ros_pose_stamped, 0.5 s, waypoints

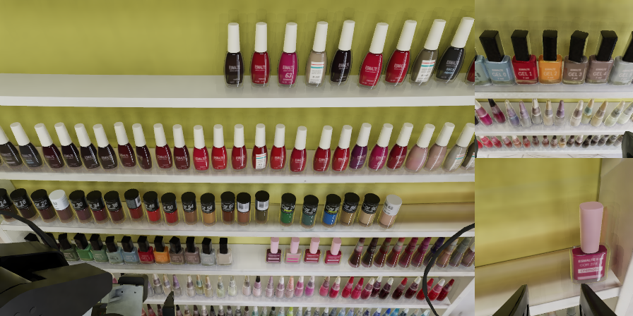R 426 -450 51, 98 -15 -14, -16 -99 -5, 35. L 357 170 -69, 93 0 -37, 0 -100 0, 97. Camera 66 -16 503, 77 3 -63, 2 -100 -1
right_pose: {position: {x: 0.4264, y: -0.4496, z: 0.0514}, orientation: {x: 0.752, y: -0.079, z: 0.654, w: 0.035}}
right_gripper: {position: 0.0352}
left_pose: {position: {x: 0.3567, y: 0.1698, z: -0.0695}, orientation: {x: 0.829, y: 0.001, z: 0.559, w: 0.000}}
left_gripper: {position: 0.0970}

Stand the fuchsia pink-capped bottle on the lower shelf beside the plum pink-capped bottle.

right_pose: {position: {x: 0.4370, y: -0.4753, z: 0.0714}, orientation: {x: 0.742, y: -0.056, z: 0.667, w: 0.040}}
right_gripper: {position: 0.0365}
left_pose: {position: {x: 0.3566, y: 0.1698, z: -0.0699}, orientation: {x: 0.829, y: 0.001, z: 0.559, w: -0.001}}
left_gripper: {position: 0.0979}
